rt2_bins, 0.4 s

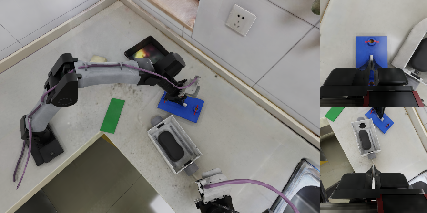R 371 -210 183, 33 70 -64, 94 -33 12, 2. L 545 64 51, 37 -67 -65, -87 -49 0, 8. Camera 284 -114 725, 24 30 -92, 79 -61 0

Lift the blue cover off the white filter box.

0 128 128 128 128 128 128 255 128 128 118 128 128 128 255
